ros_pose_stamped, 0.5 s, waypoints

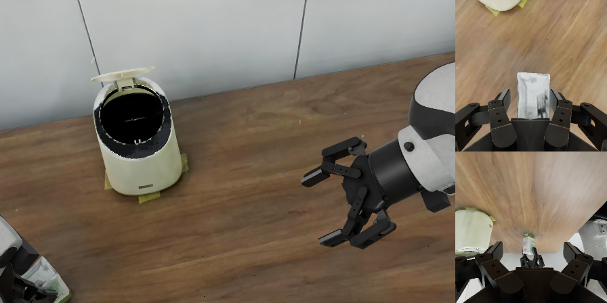R 350 -191 181, 1 77 -64, -100 1 0, 85. L 368 223 82, 21 -31 -93, -82 -57 0, 56. Camera 5 10 1006, 49 -11 -87, -21 -98 0
right_pose: {position: {x: 0.3504, y: -0.1910, z: 0.1811}, orientation: {x: -0.637, y: 0.643, z: 0.299, w: 0.302}}
right_gripper: {position: 0.0849}
left_pose: {position: {x: 0.3678, y: 0.2234, z: 0.0824}, orientation: {x: 0.870, y: -0.454, z: 0.170, w: 0.090}}
left_gripper: {position: 0.0555}

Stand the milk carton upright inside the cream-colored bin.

right_pose: {position: {x: 0.3504, y: -0.1910, z: 0.1811}, orientation: {x: -0.637, y: 0.643, z: 0.300, w: 0.303}}
right_gripper: {position: 0.0850}
left_pose: {position: {x: 0.3692, y: 0.2210, z: 0.0938}, orientation: {x: 0.870, y: -0.454, z: 0.170, w: 0.089}}
left_gripper: {position: 0.0850}
